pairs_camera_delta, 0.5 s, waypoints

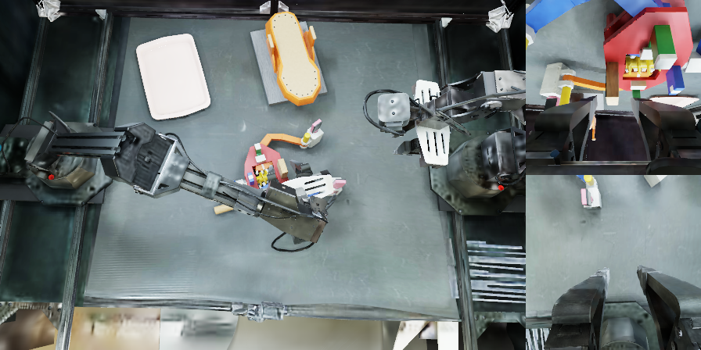R 259 -61 789, -32 26 91, 2 -96 28, 27. L 43 -18 890, -20 -44 87, -96 28 -8, 37. Camera 937, 1 -28 -96

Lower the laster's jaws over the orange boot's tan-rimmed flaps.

R: position x=+0 y=+0 z=+0 grip=+1 | L: position x=-1 y=+2 z=+9 rotation rx=+0.1 ry=-0.8 rz=+0.2 grip=-1
